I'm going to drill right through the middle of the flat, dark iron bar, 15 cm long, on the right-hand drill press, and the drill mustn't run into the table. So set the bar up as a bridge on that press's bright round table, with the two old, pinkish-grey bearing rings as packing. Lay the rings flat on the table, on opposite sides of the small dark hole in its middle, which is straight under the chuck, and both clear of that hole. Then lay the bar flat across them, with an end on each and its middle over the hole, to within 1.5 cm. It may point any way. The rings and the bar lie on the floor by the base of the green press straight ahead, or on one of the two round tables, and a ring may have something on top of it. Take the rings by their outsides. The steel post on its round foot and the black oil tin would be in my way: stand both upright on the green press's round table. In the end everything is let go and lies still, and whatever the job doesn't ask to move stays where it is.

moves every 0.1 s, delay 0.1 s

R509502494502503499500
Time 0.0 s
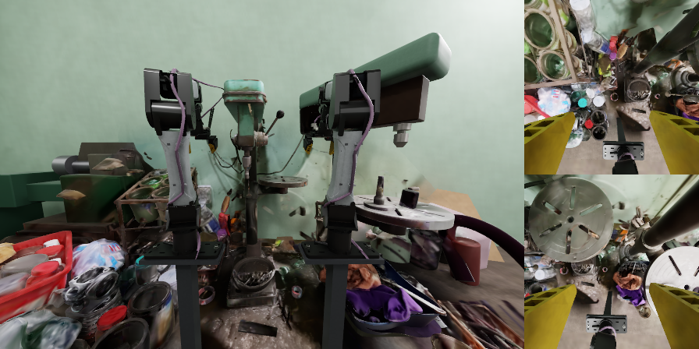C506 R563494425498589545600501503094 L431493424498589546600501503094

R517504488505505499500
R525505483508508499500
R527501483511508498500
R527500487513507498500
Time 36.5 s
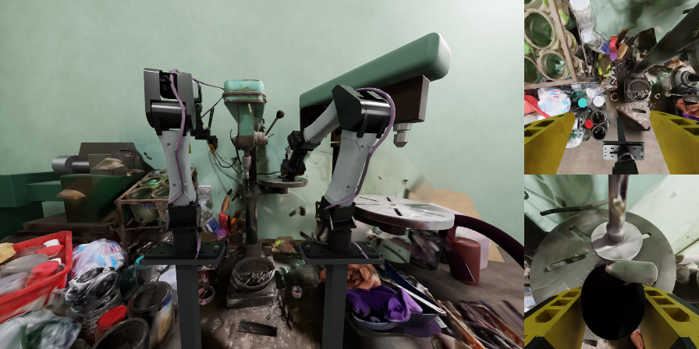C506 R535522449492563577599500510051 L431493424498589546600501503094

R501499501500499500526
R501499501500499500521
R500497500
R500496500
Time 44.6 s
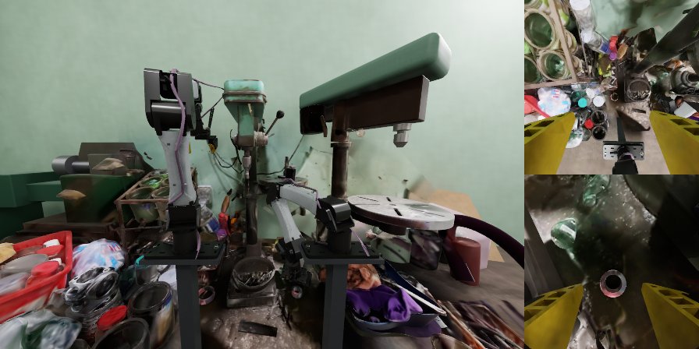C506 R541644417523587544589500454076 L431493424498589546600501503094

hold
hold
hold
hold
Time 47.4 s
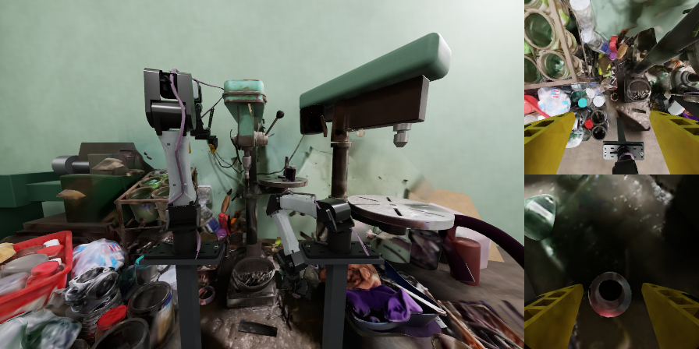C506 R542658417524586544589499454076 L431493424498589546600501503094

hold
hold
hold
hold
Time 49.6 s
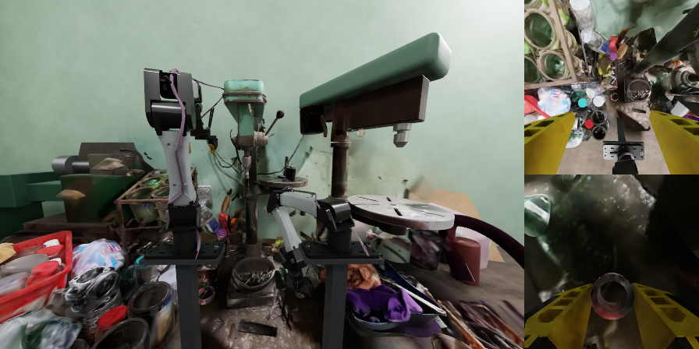C506 R544652413526588541589496454048 L431493424498589546600501503094

R488435504508508500490
R493436503507510499490
R501437503506511499490
R506438503504511499490
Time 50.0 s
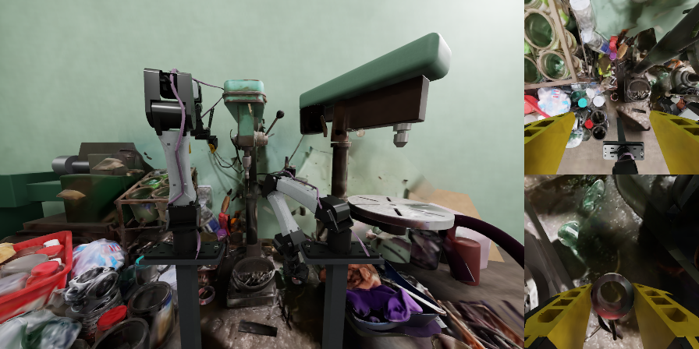C506 R540633412526586543586498450048 L431493424498589546600501503094

R513435503503511499490
R518431504501511499490
R524429504501510499490
R528430502500510498490
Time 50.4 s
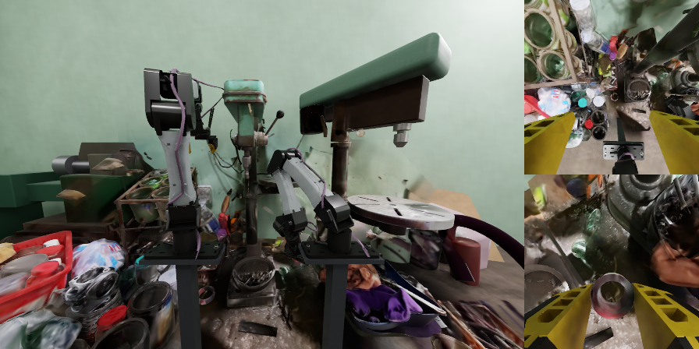C506 R543612414529586542581501441048 L431493424498589546600501503094

R529433497498507497490
R530435491496506496490
R530435490496505496490
R531436487495504495490
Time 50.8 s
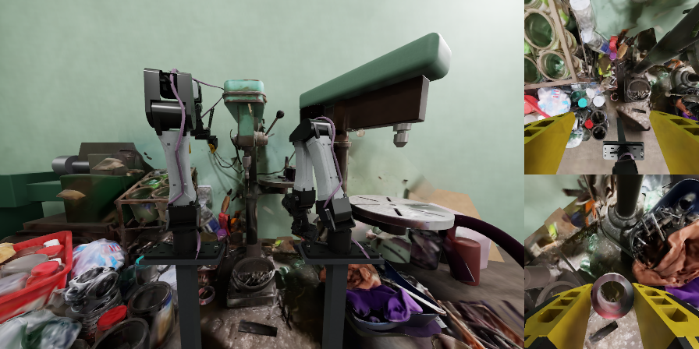C506 R552589416533584543574505433048 L431493424498589546600501503094

R532438485494504495490
R531438487492504495490
R529435494493504496490
R528432498494504497490
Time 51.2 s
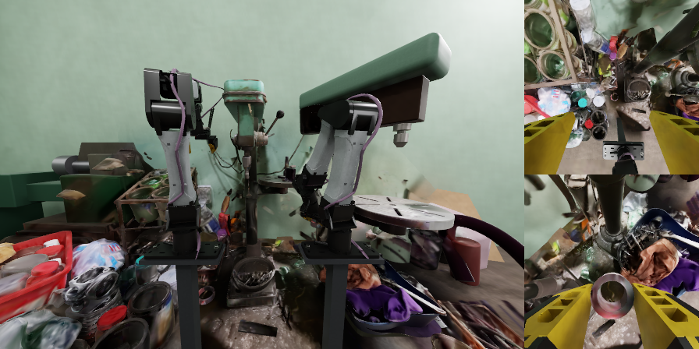C506 R562568415538584540568504427048 L431493424498589546600501503094

R529432497495505498490
R531433495496506499490
R531439494497506499490
R530443494498506499490
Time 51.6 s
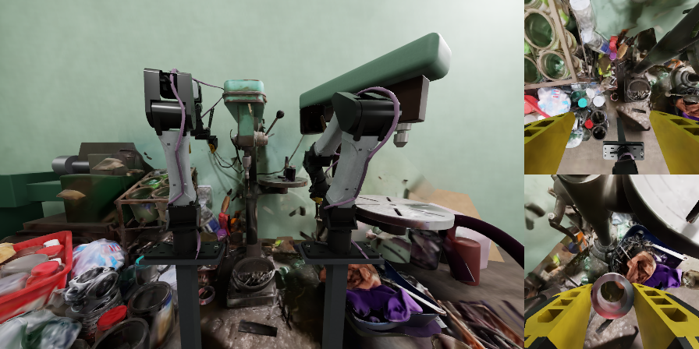C506 R573548416543584533561501420048 L431493424498589546600501503094

R527453495499504499490
R525458496500504499490
R525464498502503499490
R525466499503503499490
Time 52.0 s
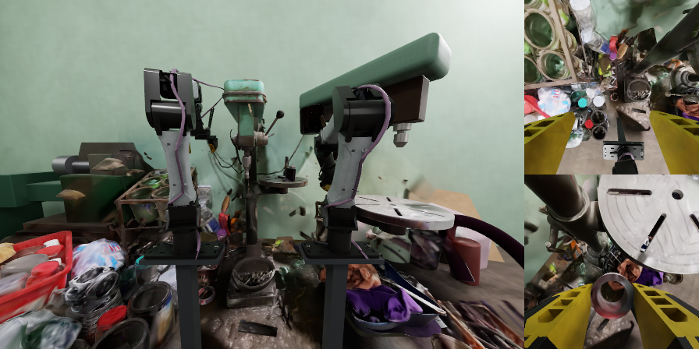C506 R583536414545585526553497415048 L431493424498589546600501503094

R528470501504503499490
R530472502504503498490
R532475504505503497490
R533477505506503496490
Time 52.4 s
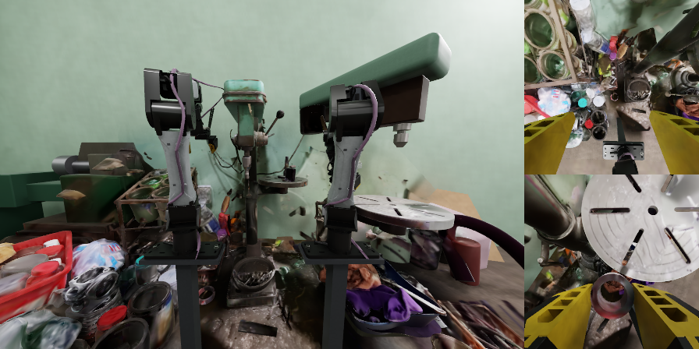C506 R593532411547586521547496412048 L431493424498589546600501503094

R535479507507502496490
R538479510508502495490
R540479514509503494490
R541479517510503493490
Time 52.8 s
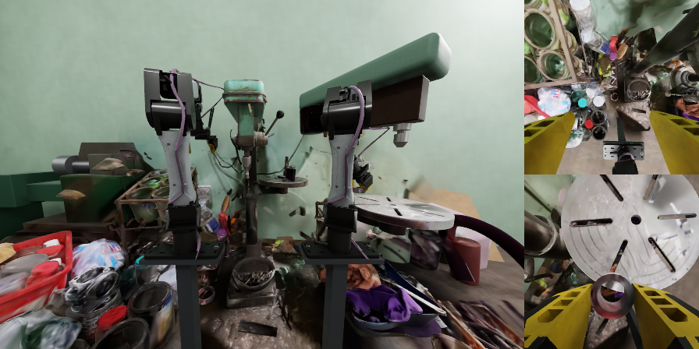C506 R603532408547587515541494409048 L431493424498589546600501503094

R541480518510504493490
R542480518510505493490
R543481519510506492490
R543481520510507492490
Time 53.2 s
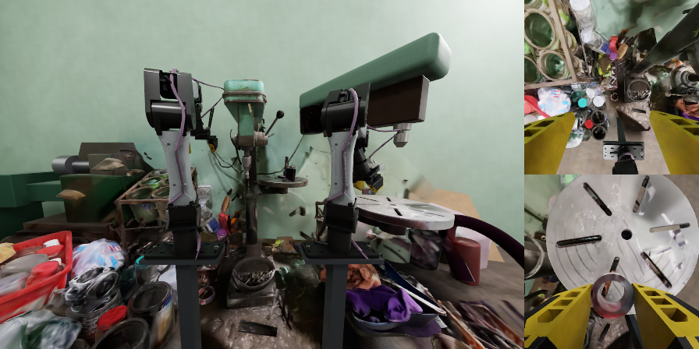C506 R614534409548587511534494406048 L431493424498589546600501503094

R542482521509507493490
R542482522509508493490
R541483523509508493490
R539485524509509493490
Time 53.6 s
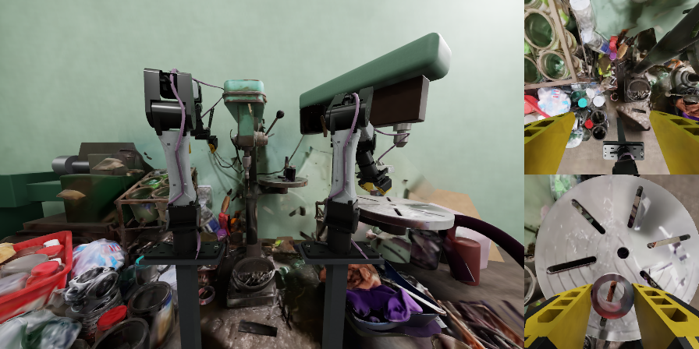C506 R625536411548587507527493404048 L431493424498589546600501503094

R539485525508509493490
R539485526508509493490
R539484526508507492490
R537484525507506491490
